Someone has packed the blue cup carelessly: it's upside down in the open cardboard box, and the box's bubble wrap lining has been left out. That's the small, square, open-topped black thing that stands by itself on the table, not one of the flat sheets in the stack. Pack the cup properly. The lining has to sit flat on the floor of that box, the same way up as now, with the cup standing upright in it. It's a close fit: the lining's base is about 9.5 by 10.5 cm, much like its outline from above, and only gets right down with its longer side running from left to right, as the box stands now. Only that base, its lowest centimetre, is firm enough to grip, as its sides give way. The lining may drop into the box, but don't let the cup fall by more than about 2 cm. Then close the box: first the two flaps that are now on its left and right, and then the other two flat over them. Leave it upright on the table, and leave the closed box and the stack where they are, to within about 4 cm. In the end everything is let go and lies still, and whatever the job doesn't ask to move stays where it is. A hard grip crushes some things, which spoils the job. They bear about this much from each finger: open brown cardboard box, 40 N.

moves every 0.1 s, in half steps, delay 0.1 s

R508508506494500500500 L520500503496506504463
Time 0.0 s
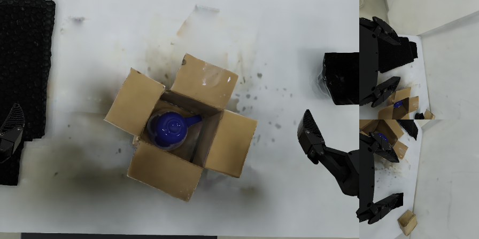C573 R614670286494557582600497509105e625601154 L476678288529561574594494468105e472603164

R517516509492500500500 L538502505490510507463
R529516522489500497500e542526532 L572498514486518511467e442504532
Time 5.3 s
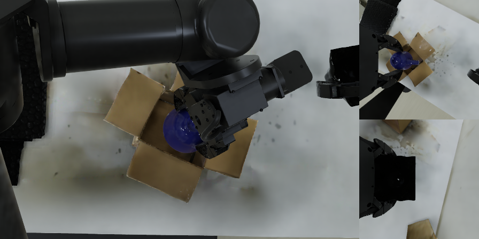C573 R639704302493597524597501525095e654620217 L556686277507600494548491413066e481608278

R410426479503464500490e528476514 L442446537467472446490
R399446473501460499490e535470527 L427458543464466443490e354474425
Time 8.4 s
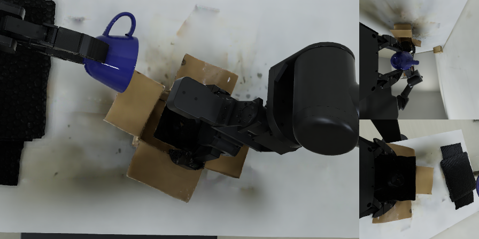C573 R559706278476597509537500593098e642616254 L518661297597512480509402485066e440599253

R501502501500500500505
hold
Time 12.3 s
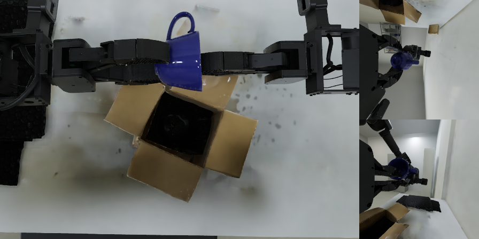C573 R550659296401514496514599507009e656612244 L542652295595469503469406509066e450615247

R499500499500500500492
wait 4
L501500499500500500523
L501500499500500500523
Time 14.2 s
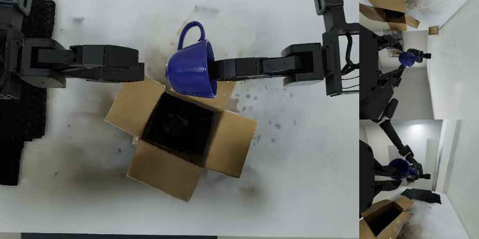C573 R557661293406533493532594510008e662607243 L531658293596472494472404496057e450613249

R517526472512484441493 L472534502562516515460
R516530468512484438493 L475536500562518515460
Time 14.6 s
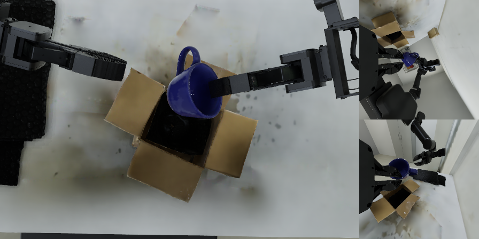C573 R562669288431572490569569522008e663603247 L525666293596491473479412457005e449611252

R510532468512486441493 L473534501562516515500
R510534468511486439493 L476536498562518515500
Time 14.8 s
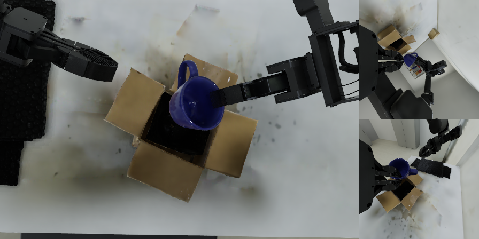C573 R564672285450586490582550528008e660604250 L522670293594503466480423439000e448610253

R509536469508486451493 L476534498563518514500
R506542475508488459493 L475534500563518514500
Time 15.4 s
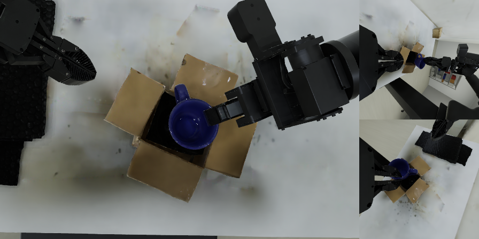C573 R565683280483598494591518538008e650609257 L515681293583542463473472408000e443606249

R507502502 L484518498538512508500
R504502501 L490510498524508505500
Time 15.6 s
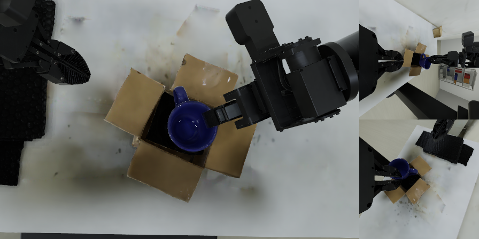C573 R565683279483598493591518538008e650607258 L513684294579553469469491405000e441605246

R503502500 L494504500511502503500
R504502501
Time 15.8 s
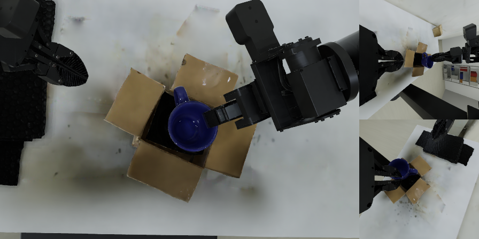C573 R565684279483598493591518538008e650607258 L512686294577557472466499406000e440604246

hold
hold
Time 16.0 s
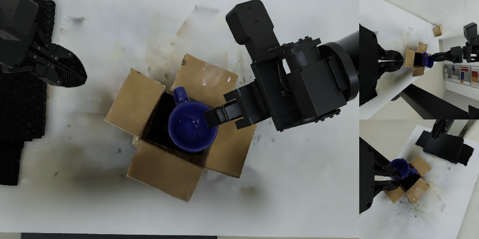C573 R565684279483598493591518538008e650607258 L511686293577558472466499406000e439604245

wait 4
R501522501
R503546506500498500493
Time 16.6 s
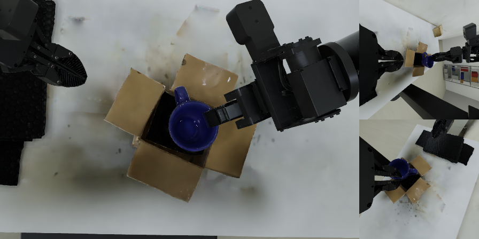C573 R566684280484598494591517538008e650607258 L511686294577558472467499406000e439604245

R501578499
R499598496
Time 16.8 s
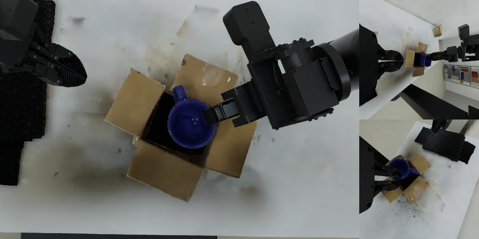C573 R566690281484598494590517539008e649608258 L511686294577558472467499406000e439604245

R500590489
R499572487
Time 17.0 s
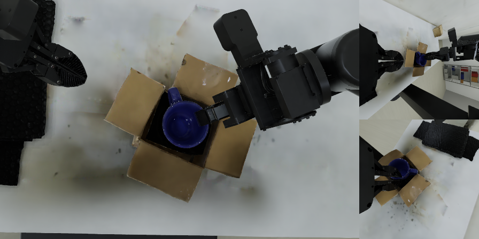C573 R566700281484599494590517539008e647611257 L511686294577558472467499406000e439604245

R499552493
R497538494
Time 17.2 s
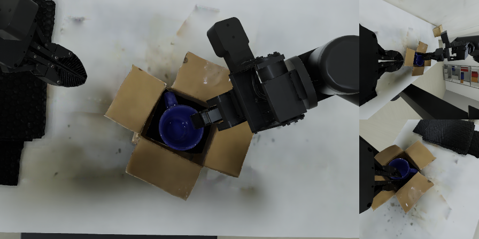C573 R567706281484599494590517539008e645612257 L511686294577558472467499406000e439604245

R496530496
R496528496
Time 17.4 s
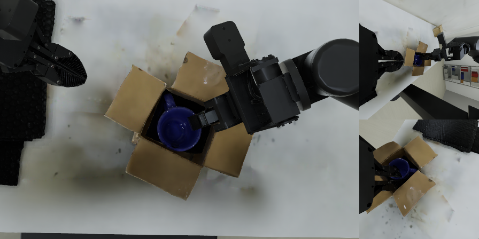C573 R567710280484599494590517539008e643613257 L511686294577558472467499406000e439604245

R497516494497500500514
R497504494497500500506
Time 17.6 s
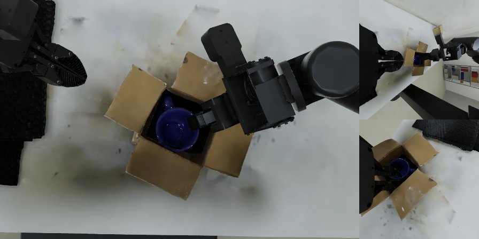C573 R567713280484599493590517539009e642614257 L511686294577558472467499406000e439604245

R497500497
hold
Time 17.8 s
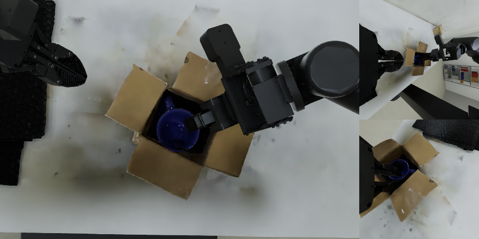C573 R566713280484598493591518539015e642614257 L511686294577558472467499406000e439604245

hold
hold
R503474500
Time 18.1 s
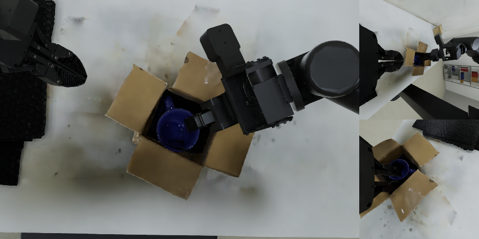C573 R566713280484598493591518539014e642614257 L511686294577558472467499406000e439604245

R507448502
R517418509507496504486e544482485
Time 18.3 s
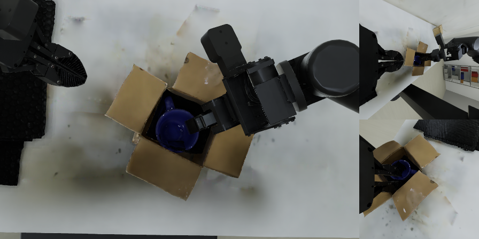C573 R567710279484598492590518539014e644613257 L511686294577558472467499406000e439604245

R524400510510494507486e557474478
R541416491525480520492
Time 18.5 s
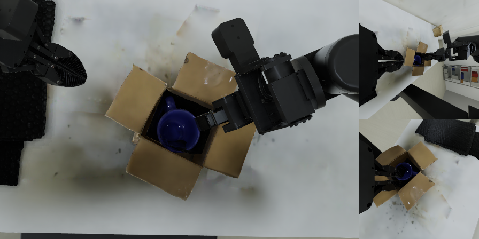C573 R568704280484598493590517541009e647612256 L511686294577558472467499406000e439604245

R555438477542466532500
R568458456542464532500 L507516502
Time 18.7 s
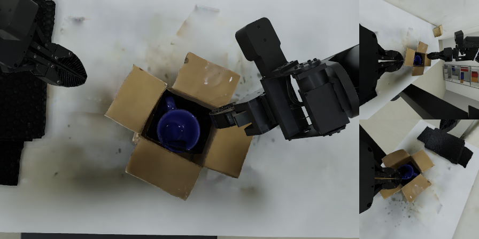C573 R573694280474596504583520552000e658606249 L511686294577558472467499406000e439604245

R541470462527476522500 L507516502
R541476462525478520500 L510522502
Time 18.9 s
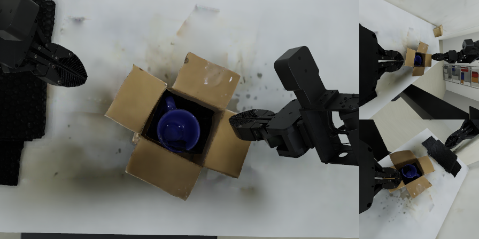C573 R580690277463592514574520564000e670598238 L512687294577558472467499406000e440605246

R527478473522478520500 L506516503
R550496454524476519500 L516534502
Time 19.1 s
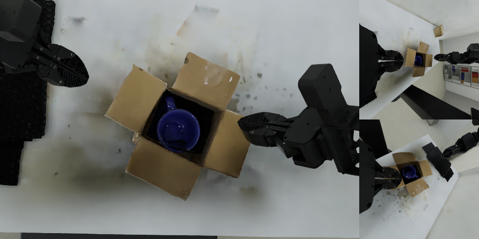C573 R583687275455587520567519572000e676591230 L513689294577557473467499406000e442606246

R527496471522480520500 L511528503
R549514453520478517500 L518540502
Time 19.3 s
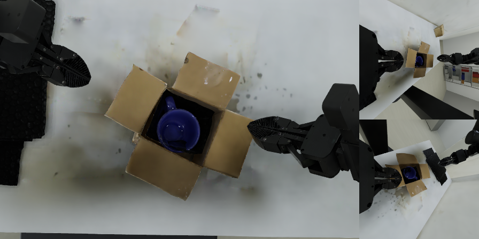C573 R586686273446581524559515579000e680584224 L514692294577558473467499406000e444608247

R530504474520480517500 L510530504
R551544458518480516500 L517536500
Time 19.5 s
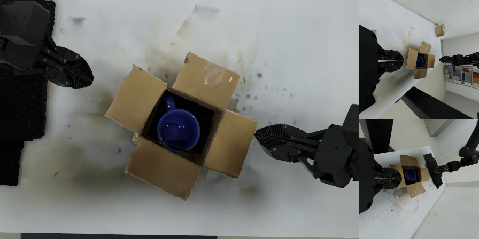C573 R589686270438574526551512585000e682580220 L515695295577557473467499406000e447611248

R543562469532472524500 L517546506
R549574461522478517500 L518540502
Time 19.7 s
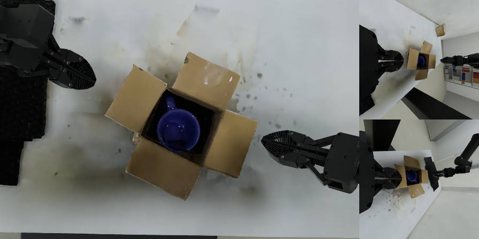C573 R592688269430565528542506591000e682581218 L517699295577558473467500406000e450613249

R536556471514486511500 L510528502
R517528492508494506500 L503514503
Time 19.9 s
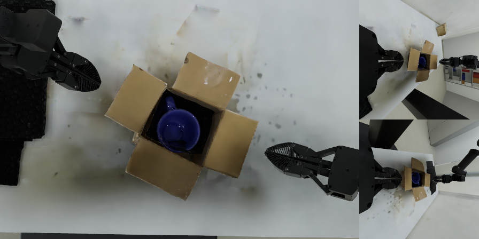C573 R597695265424559527535502594000e680586218 L519703295577557473467499406000e454616251

R509514494 L503504500
hold
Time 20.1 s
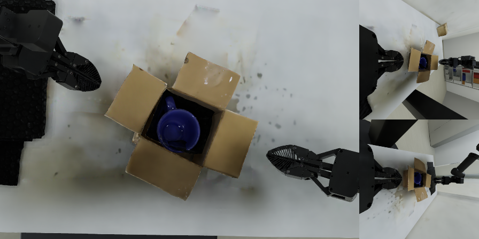C573 R598698264423557527533500594000e679589218 L519704295577557473467499406000e455616251

hold
hold
